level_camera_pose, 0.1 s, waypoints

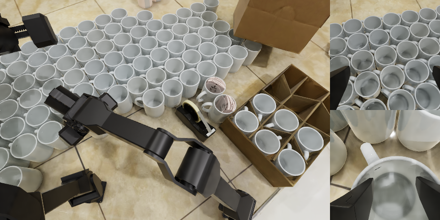R -260 556 225, -39 86 34, 65 -1 76, 47. L -349 305 329, -25 68 69, 94 0 34, 86. Camera 642, 1 91 42, 100 -1 0
R435639306461586534565499576047 L413576332475568569594500534086

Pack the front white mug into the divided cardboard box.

R438630305461586534565499576079 L413577332475568569594500534086
